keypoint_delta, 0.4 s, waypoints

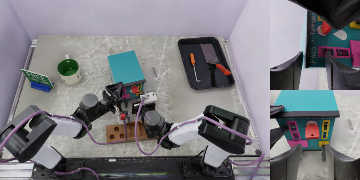R 37 835 449, -29 7 95, 96 0 29, 46. L -37 818 479, 78 13 61, 8 95 -31, 39. Camera 975, 2 87 50, 100 -3 0

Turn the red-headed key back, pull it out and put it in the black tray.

R492500516496503499504502502 L498513495496515494501526499
